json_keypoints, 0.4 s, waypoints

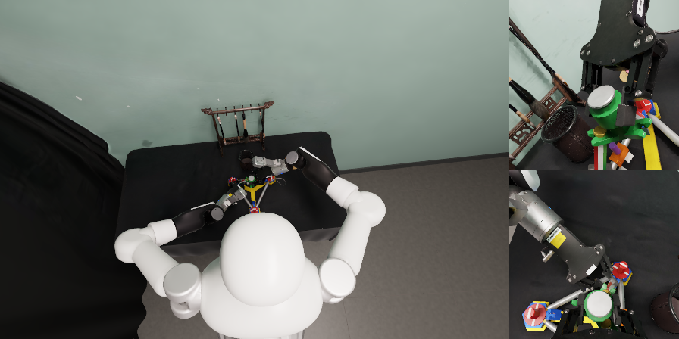R 482 8 169, -3 79 -61, 100 5 1, 34. L 501 63 93, 78 -52 -36, -63 -61 -48, 14. Camera 0 -2 1267, 44 0 -90, -5 -100 -2
{"right": {"points": [485.7, -87.0, 241.4, 454.9, 7.1, 168.5, 508.5, 9.6, 168.8]}, "left": {"points": [408.0, 125.1, 135.7, 490.4, 52.3, 84.9, 511.7, 72.9, 101.0]}}

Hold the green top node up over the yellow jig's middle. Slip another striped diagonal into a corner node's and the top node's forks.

{"right": {"points": [484.9, -86.7, 241.4, 470.7, 8.1, 168.6, 490.7, 9.1, 168.7]}, "left": {"points": [389.1, 100.9, 119.1, 494.5, 52.5, 86.8, 502.7, 67.8, 96.7]}}
